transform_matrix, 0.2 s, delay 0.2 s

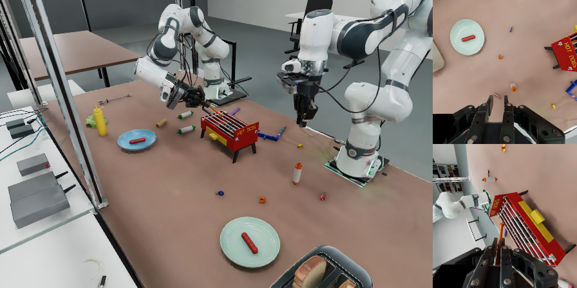R 423 -28 260, -69 49 -53, 27 -51 -82, 8. L 358 437 341, 1 4 -100, -47 -88 -4, 21. Camera 1126 908 806, -53 -65 -55, -78 63 0
right matrix: 0.672 0.266 -0.691 0.423 0.706 -0.511 0.490 -0.028 -0.223 -0.817 -0.531 0.260; gripper: 0.008
left matrix: 0.882 -0.470 0.014 0.358 -0.471 -0.882 0.035 0.437 -0.004 -0.038 -0.999 0.341; gripper: 0.021

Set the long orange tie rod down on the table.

right matrix: 0.530 0.586 -0.613 0.435 0.848 -0.346 0.402 -0.031 0.023 -0.733 -0.680 0.272; gripper: 0.000
left matrix: 0.910 -0.414 0.001 0.330 -0.414 -0.910 0.000 0.471 0.001 -0.001 -1.000 0.340
